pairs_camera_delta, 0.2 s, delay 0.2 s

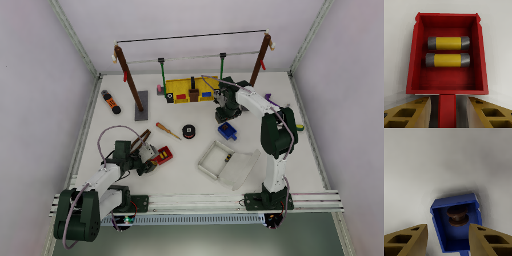R 154 -40 1025, -12 45 89, 90 -33 29, 34. L -181 153 990, 60 6 80, 53 72 -45, 31. Camera 950, -1 -50 -87

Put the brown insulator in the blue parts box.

R: position x=+4 y=+11 z=+16 rotation rx=-2.3 ry=+0.2 rz=-16.4 grip=+1 | L: position x=+0 y=+0 z=+0 grip=+1
